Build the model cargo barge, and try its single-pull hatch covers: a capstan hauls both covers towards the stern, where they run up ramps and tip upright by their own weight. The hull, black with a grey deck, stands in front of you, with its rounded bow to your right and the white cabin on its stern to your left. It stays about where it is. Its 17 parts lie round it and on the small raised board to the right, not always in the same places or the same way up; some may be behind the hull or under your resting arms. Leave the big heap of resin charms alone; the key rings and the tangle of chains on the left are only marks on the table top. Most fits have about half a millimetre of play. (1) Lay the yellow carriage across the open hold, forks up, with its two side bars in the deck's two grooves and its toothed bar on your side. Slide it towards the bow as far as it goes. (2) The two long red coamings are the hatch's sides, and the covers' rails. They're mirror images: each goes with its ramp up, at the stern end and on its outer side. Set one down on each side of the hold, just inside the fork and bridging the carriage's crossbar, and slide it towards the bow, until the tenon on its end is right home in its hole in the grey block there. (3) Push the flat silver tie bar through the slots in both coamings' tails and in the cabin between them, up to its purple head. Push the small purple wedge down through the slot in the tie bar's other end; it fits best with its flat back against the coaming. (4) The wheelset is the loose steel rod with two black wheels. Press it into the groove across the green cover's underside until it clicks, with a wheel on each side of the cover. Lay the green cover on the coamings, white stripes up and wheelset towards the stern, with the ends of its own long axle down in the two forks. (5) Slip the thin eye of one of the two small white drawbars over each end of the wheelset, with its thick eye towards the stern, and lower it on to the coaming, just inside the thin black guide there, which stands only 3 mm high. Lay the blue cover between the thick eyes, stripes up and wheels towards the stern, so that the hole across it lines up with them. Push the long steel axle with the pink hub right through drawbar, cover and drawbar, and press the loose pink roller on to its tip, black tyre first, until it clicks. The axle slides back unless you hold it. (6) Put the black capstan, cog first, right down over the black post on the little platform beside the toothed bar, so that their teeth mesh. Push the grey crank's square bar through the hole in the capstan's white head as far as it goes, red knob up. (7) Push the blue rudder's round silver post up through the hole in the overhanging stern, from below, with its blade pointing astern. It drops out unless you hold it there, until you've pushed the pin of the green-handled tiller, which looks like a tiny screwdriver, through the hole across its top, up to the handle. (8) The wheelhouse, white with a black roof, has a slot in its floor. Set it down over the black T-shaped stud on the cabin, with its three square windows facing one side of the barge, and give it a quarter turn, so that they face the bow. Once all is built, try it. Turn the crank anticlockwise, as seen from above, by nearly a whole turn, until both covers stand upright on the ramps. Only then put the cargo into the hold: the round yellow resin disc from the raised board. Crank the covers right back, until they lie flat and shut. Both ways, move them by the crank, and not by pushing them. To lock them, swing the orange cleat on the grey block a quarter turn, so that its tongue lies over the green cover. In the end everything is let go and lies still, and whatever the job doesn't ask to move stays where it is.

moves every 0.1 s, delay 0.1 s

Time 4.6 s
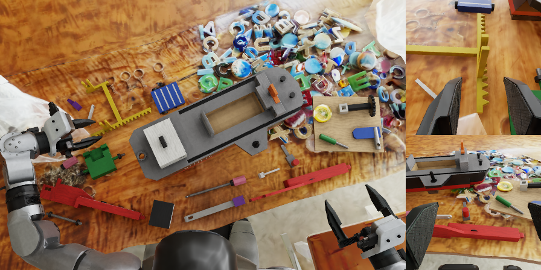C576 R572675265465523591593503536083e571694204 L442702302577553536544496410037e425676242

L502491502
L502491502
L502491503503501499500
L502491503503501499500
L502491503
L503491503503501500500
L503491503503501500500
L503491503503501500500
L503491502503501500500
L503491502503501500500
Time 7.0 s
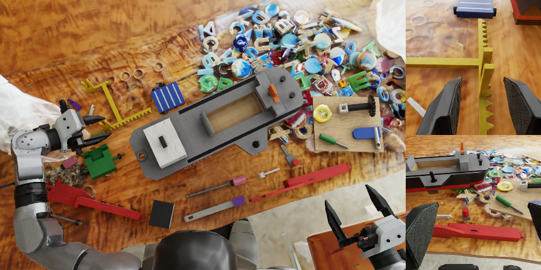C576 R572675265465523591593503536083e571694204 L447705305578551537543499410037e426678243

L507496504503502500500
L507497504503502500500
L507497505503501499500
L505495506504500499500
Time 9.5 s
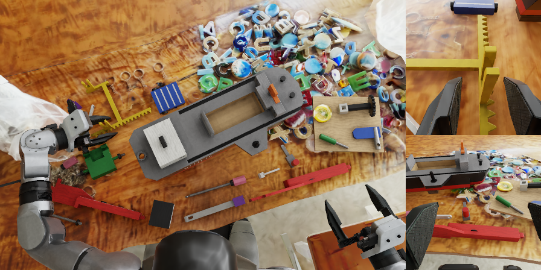C576 R572675265465523591593503536083e571694204 L450708306578551537543499410022e426678244

L503489504504501499479
L502489504503500499495
L502490504503501499495
L503490503503501499495
L502490504503501499495
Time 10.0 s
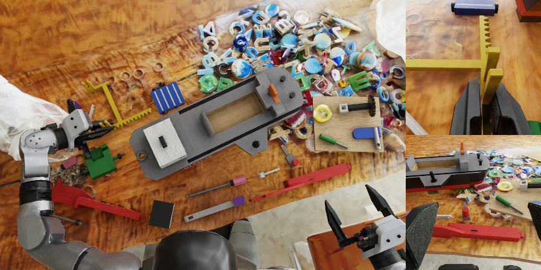C576 R572675265465523591593503536083e571694204 L449707306578551537544499410006e426678244

L503490503503501499495
L503490503503501499495
L503490503504501499495
L503490503504501499495
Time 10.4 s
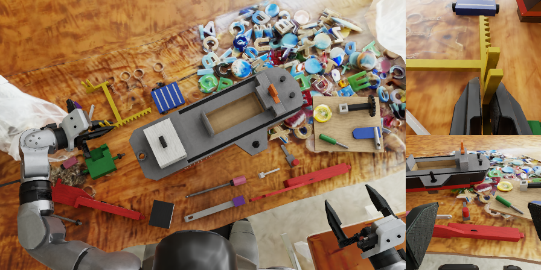C576 R572675265465523591593503536083e571694204 L449707306578551537544499410006e426678244

L503490503503501499495
L503489503503501499495
L503489503503501499495
L503489503503501499495
L503490503503501499495
L503490503503501499495
L503490504503501499495
L503489504503501499495
L503486503503500499495
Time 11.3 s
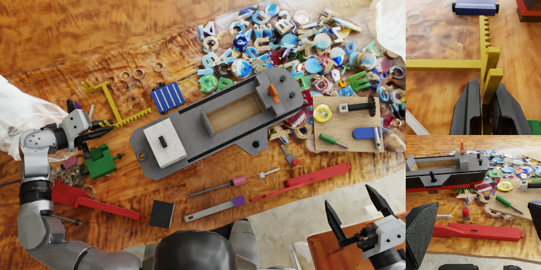C576 R572675265465523591593503536083e571694204 L449707306578550537543499410006e426678244

L503482503503501500495
L506471503504501499495
L507462503504501499495
L517452502504501499495
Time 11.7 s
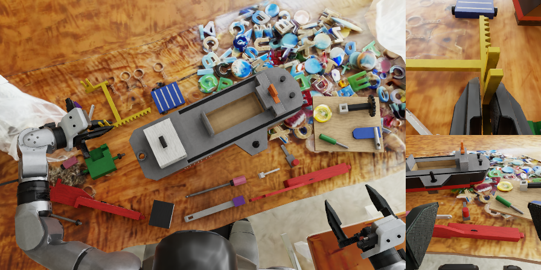C576 R572675265465523591593503536083e571694204 L450703306577552537543499410006e425675244

L526447501503501498495
L540446497502501498495
L548447495
L555451492501502499495
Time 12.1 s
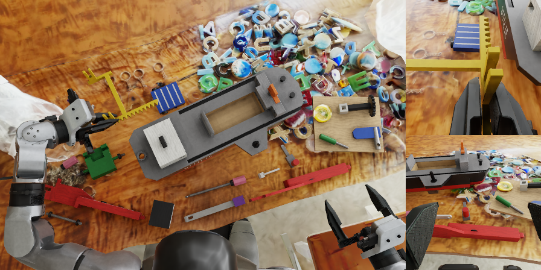C576 R572675265465523591593503536083e571694204 L460688306577551538544499410006e425669244

L557456491
L551466491
L545474491500501499495
L539477493
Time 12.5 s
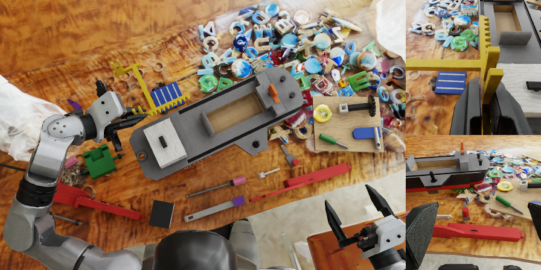C576 R572675265465523591593503536083e571694204 L477676304578551537543499410006e427665248

L528482494
L529484494
L533486495e518501523
L543482492e524500529
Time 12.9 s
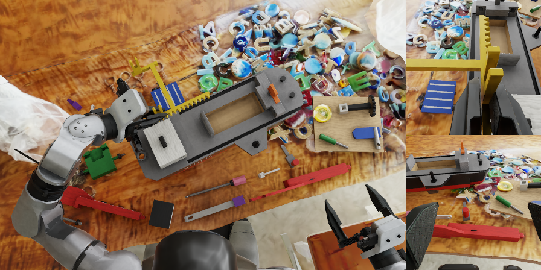C576 R572675265465523591593503536083e571694204 L489672303578551536543497410006e431665255

L529485494
L528487495
L533490495502500499495
L542489493
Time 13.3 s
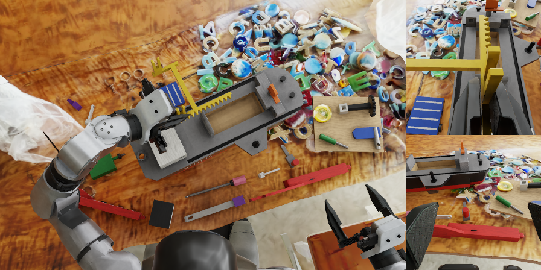C576 R572675265465523591593503536083e571694204 L501671301578552535542498409006e438665262

L528490496e515492511
L529493496e514492509
L533497496503499499495
L543499493
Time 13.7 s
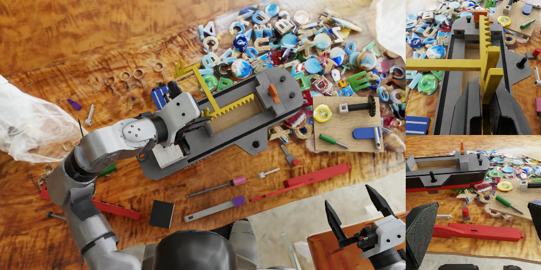C576 R572675265465523591593503536083e571694204 L512671300578552536543498410006e445666267

L530496495
L529500496503501499495
L529505497503500499495
L532507496503501499495
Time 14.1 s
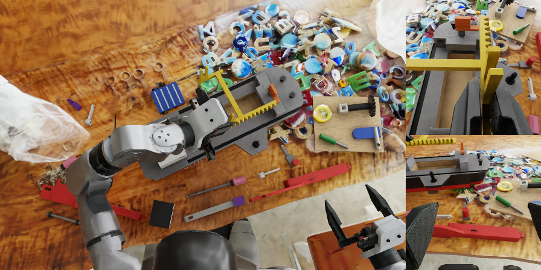C576 R572675265465523591593503536083e571694204 L523675298578552535542497409006e452668270

L522503499503500499495
L516503500504500498495
L511504500504500498495e511512501
L511504499504500498495e510513501
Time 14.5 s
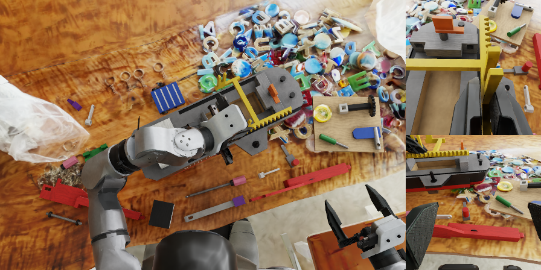C576 R572675265465523591593503536083e571694204 L528681298577553536544496410006e457671272

L510499498504501498495
L507495500505501498495
L507494499504501498495
L506494498504501499495
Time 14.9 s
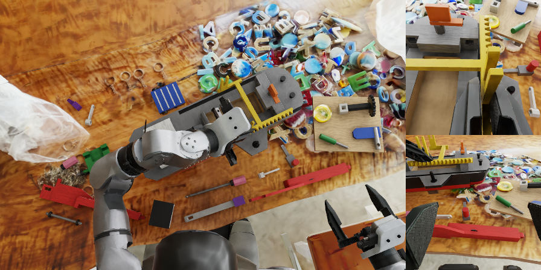C576 R572675265465523591593503536083e571694204 L530684299577553536544497410006e459675271

L505495497503502499495
L504496498503502498495
L504496498504502498495
L504493498504501498495
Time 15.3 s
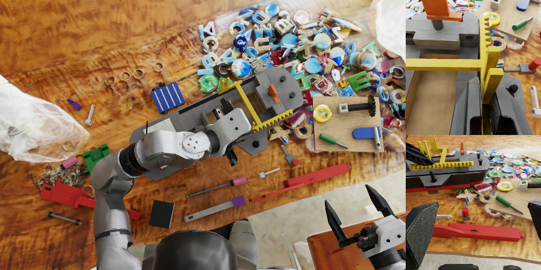C576 R572675265465523591593503536083e571694204 L530687298577553536544496410006e459676271

L504491498504501498495
L504491498504502498495
L504490497504502498495
L504490498504502498495
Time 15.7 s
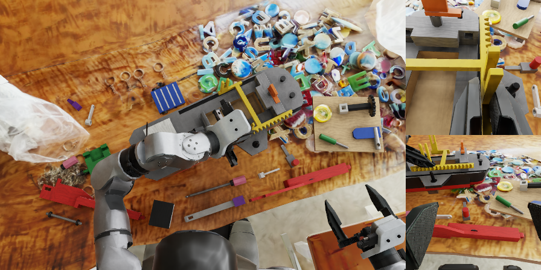C576 R572675265465523591593503536083e571694204 L530687298577553536544497410006e459677271

L504489498503502498495
L504489498503501498495
L503489498503501498495
L503489498503501498495
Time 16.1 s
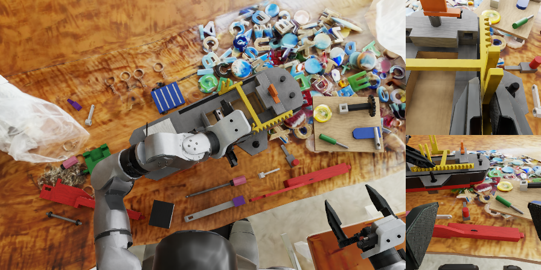C576 R572675265465523591593503536083e571694204 L531687298577553536544497410006e459677271

L504489497503502498495
L504488498503502498495
L504488498503502498495
L504489498504501498495
L503488499504501498495
L504488498504502498495
L504488497503502498495
L504488498503502498495
L506487497505502499495
L509487497507503499495
L509487496507503499495
L506489498506503499495
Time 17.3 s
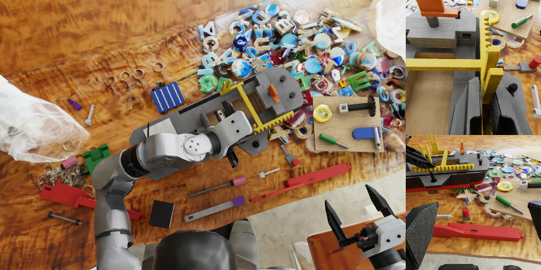C576 R572675265465523591593503536083e571694204 L531688298577553537544499410006e459678271

L504490500504502498495
L504490500504502498495
L502491502504501498495
L501494502504501499495
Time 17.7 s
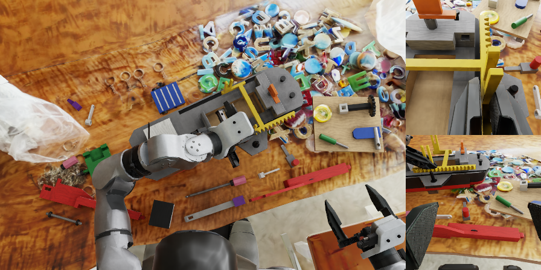C576 R572675265465523591593503536083e571694204 L532688298577552536543500410006e459678271

L502493502503501498495
L503491500503501498495
L503489500503501498495
L503489500504501498495
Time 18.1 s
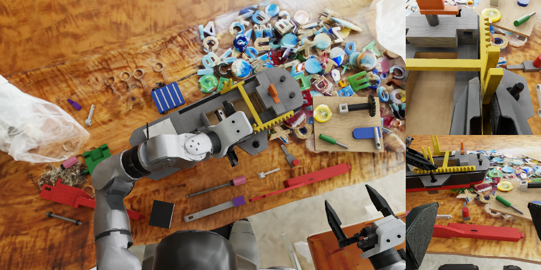C576 R572675265465523591593503536083e571694204 L531689299577552536543500410006e459678271

L503489499503501498495
L503489499504501498495
L503489499503502498495
L504488498503502498495
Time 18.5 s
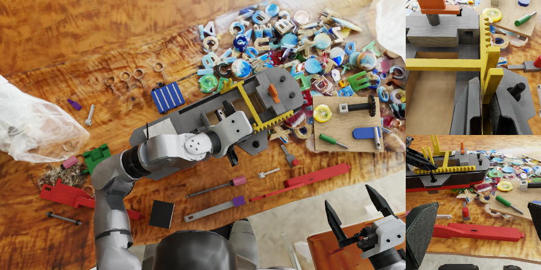C576 R572675265465523591593503536083e571694204 L531689299577552536543500410006e459678271

L503488499504502498495
L503488499504501498495
L504488499504501498495
L504488499504501498495
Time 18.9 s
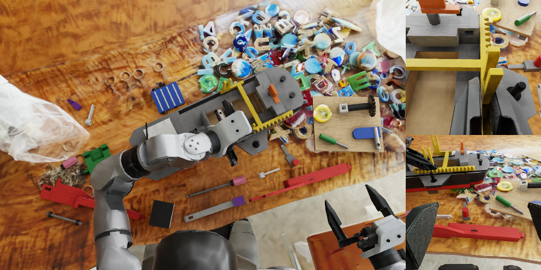C576 R572675265465523591593503536083e571694204 L531689299577552536543500410006e459678271

L504488498503502498495
L504488498503502498495
L504488498503502498495
L504488499504501498495
L504490499504501498495
L504491499504501498495
L505493498503502498495
L505493498503502498495
L505493498504502498495
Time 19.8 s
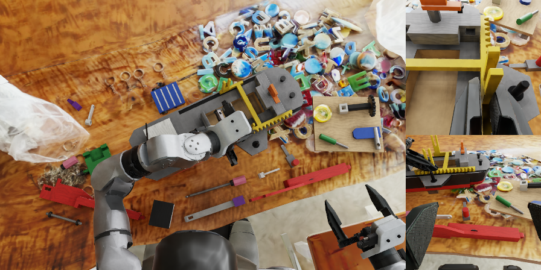C576 R572675265465523591593503536083e571694204 L531690299577552537543500410006e459679270

L505494498504502498495
L506492499504502498495
L508490500504502499495
L508490500503502499495
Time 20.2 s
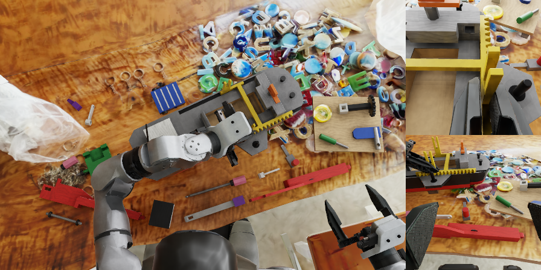C576 R572675265465523591593503536083e571694204 L532691300577552537543500410006e459679270

L508490500503501499495
L507490500503501499495
L506490499503502499495
L504490498503502499495
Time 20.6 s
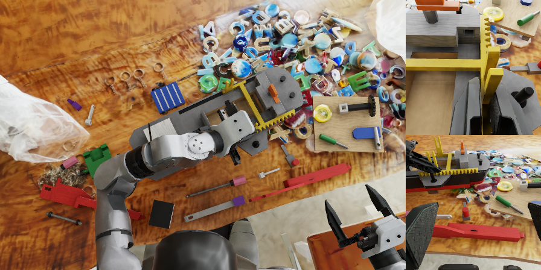C576 R572675265465523591593503536083e571694204 L533691300577552537543500410006e460679270

L504490498503502499495
L504490498503502499495
L503490498503502499495
L504490498503502499495
L504490498503502499495
L503490498504502499495
L503490498504502499495
L504490498503502499495
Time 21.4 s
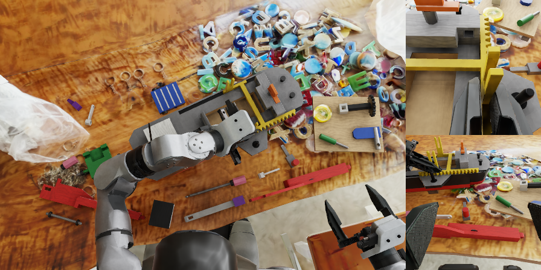C576 R572675265465523591593503536083e571694204 L533691300577552537543500410006e460679271

L504490498503501499495
L503490498503501499495
L507490499503502499495
L510490501503502499495
L513490503503502499495
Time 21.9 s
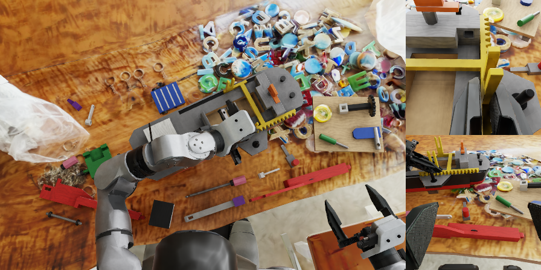C576 R572675265465523591593503536083e571694204 L534691300577552537543500410006e461679271

L513490503503502499495
L510490501503501499495
L509490500503501499495
L509490501503502499495
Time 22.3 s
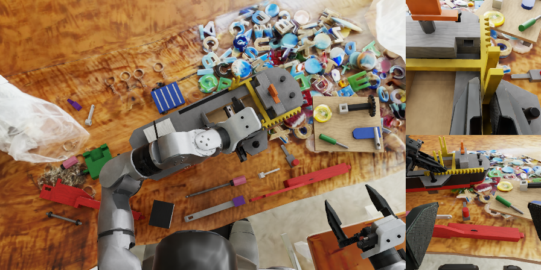C576 R572675265465523591593503536083e571694204 L536691302577552537543499410006e463678271

L509490501503502499495
L508490500503502499495
L507490500503501499495
L507490499503502499495
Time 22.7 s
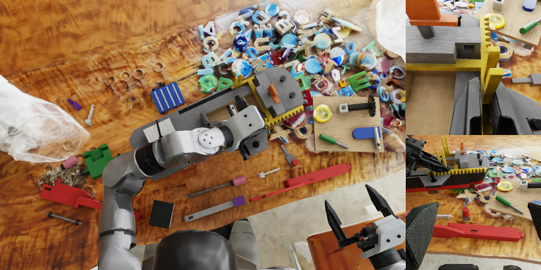C576 R572675265465523591593503536083e571694204 L538691303577552537543499410006e465678271

L507490500503502499495
L507490500503502499495
L506490499503501499495
L504490499503501499495
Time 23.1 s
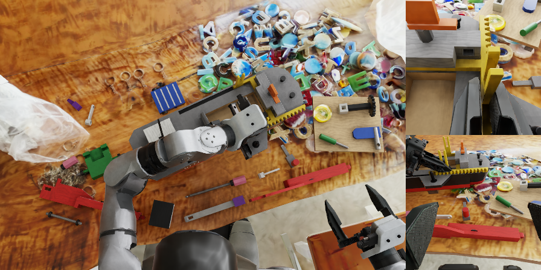C576 R572675265465523591593503536083e571694204 L539691303578551537543499410006e465678272

L504490498503502499495
L504490497503502499495
L504490498503502499495
L504490498503502499495
L504490498503502499495
L504490498503501499495
L503490498503501499495
